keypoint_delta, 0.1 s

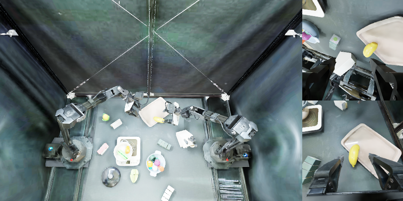R 120 1127 422, -74 66 7, 10 1 100, 61. L -46 1083 427, 60 68 -42, 17 40 90, 60. Camera 1220, 3 90 43, 100 -3 0

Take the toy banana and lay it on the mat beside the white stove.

R501507488506510510513507509 L484500499517487490511472488
